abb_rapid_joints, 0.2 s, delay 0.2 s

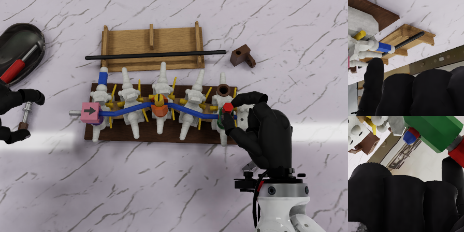R joints -111 -64 57 -101 -27 0 -47, 374 -93 145, 57 82 0, -82 57 0, 14, tips -10 -132 204, -4 -147 195, -24 -125 103, -9 -127 94, 10 -120 89. L joints 117 -26 -89 -100 53 -26 18, 373 286 124, -5 -52 -86, 92 -36 17, 48, tips -18 128 202, -9 183 195, -15 136 94, 0 135 82, 16 127 79. Camera 151 -2 700, 35 2 -93, 0 -100 -2
T_ROB_R: MoveAbsJ [-111.1,-63.6,57.1,-101.2,-27.1,-0.4,-47.4], vmax, fine, tool0;
T_ROB_R: g_MoveTo 13.8;
T_ROB_R: Set_thumb [-10.0,-131.6,204.1];
T_ROB_R: Set_index [-3.7,-147.3,195.4];
T_ROB_R: Set_middle [-24.2,-124.9,103.2];
T_ROB_R: Set_ring [-8.6,-126.9,94.0];
T_ROB_R: Set_little [9.8,-120.1,89.3];
T_ROB_L: MoveAbsJ [117.3,-26.4,-88.9,-100.2,53.2,-25.9,17.8], vmax, fine, tool0;
T_ROB_L: g_MoveTo 48.1;
T_ROB_L: Set_thumb [-18.3,128.2,201.6];
T_ROB_L: Set_index [-8.6,182.6,195.0];
T_ROB_L: Set_middle [-14.8,135.7,93.9];
T_ROB_L: Set_ring [0.3,135.5,82.4];
T_ROB_L: Set_little [15.9,126.5,79.4];

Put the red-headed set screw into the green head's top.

T_ROB_R: MoveAbsJ [-111.2,-63.6,57.1,-101.2,-27.1,-0.3,-47.5], vmax, fine, tool0;
T_ROB_R: g_MoveTo 29.7;
T_ROB_R: Set_thumb [-15.3,-125.2,207.2];
T_ROB_R: Set_index [-7.2,-154.2,199.9];
T_ROB_L: g_MoveTo 49.9;
T_ROB_L: Set_thumb [-17.8,128.3,201.6];
T_ROB_L: Set_index [-8.4,182.4,194.9];
